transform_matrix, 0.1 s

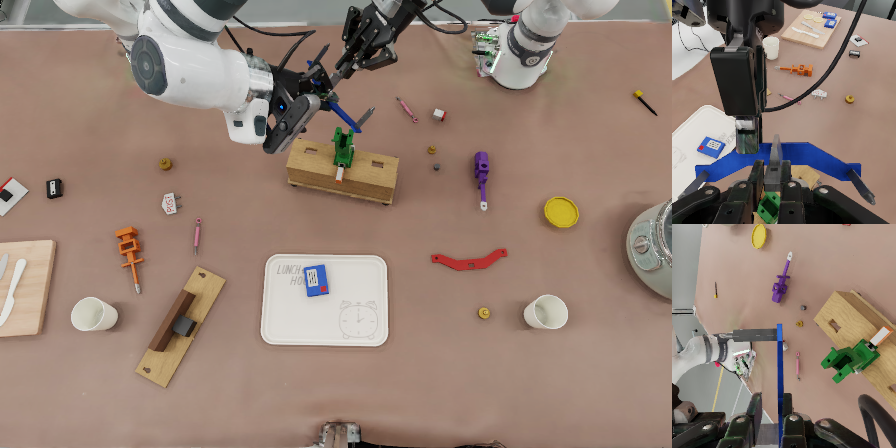R 373 -13 383, -36 61 -71, 36 -61 -71, 17. L 322 20 412, 36 -62 -70, -86 -51 1, 14. Camera 852 20 1050, -33 -2 -94, -1 100 -2
right matrix: 0.859 0.363 -0.361 0.373 0.512 -0.607 0.608 -0.013 0.002 -0.707 -0.707 0.383; gripper: 0.017
left matrix: 0.368 -0.857 0.360 0.322 -0.596 -0.515 -0.616 0.020 0.714 0.012 -0.700 0.412; gripper: 0.014

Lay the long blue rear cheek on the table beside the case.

right gripper: 0.018
left matrix: 0.365 -0.857 0.364 0.324 -0.590 -0.516 -0.621 0.019 0.720 0.012 -0.694 0.419; gripper: 0.000
